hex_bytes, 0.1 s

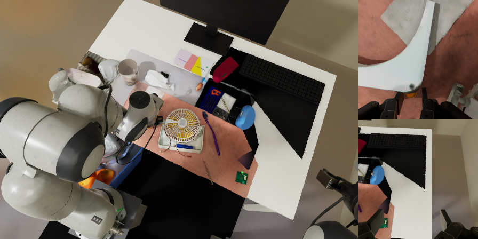R 448 696 72, 22 86 47, 92 -2 -39, 88. L -139 1086 349, -1 100 6, 98 0 22, 32. Camera 1102, 0 94 33, 100 0 0

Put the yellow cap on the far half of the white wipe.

800800800800800800000800800800800800800AC4
